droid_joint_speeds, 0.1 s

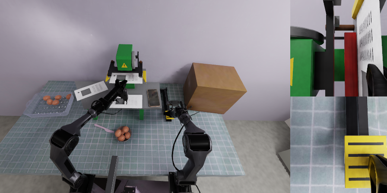R joints 0 98 -61 7 27 -6, 416 -288 85, 47 1 -88, 2 -100 0, 0. L joints -27 105 -85 16 -17 79, 532 52 304, 87 -48 0, -1 0 -100, 2. Camera -69 -65 893, 63 -2 -78, 0 -100 3

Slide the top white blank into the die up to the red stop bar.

[0.00, 0.00, 0.00, 0.00, 0.00, 0.00, 1.00, 0.04, 0.12, -0.18, 0.20, 0.04, -0.21, 1.00]
